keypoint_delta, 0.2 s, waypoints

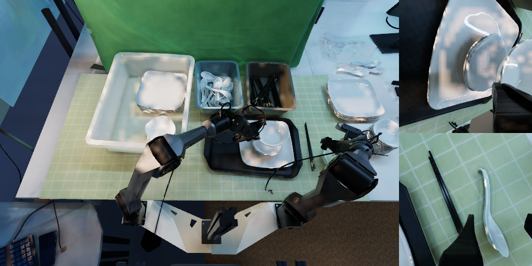R 573 851 381, 18 91 37, 89 1 -45, 69. L 239 802 416, 61 78 12, 74 -62 26, 4. Camera 925, 0 88 47, 100 0 0

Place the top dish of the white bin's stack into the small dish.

R500500500496500502504500498 L503508499491506504497501508
